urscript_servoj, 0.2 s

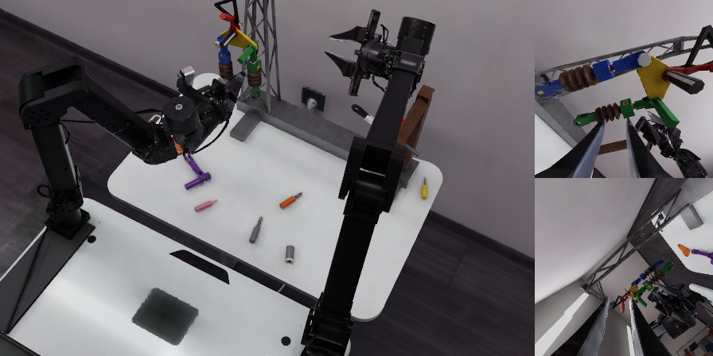R joints 10 123 119 -35 -65 93, 495 -65 358, 18 95 -27, -66 -9 -74, 28. L joints -45 92 34 66 -41 -69, 374 89 289, 100 -8 6, -8 -26 96, 29. Camera -399 -397 1233, 51 27 -82, 48 -88 0
servoj([0.1737, 2.1412, 2.0812, -0.6128, -1.1305, 1.6194]) # right
rq_move(173) # right
servoj([-0.7939, 1.6142, 0.5964, 1.1567, -0.7122, -1.2010]) # left
rq_move(170) # left

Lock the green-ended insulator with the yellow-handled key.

servoj([0.1213, 2.0936, 2.0337, -0.5213, -1.0883, 1.4925]) # right
rq_move(174) # right
servoj([-0.8061, 1.6425, 0.6009, 1.1637, -0.7386, -1.0042]) # left
rq_move(166) # left
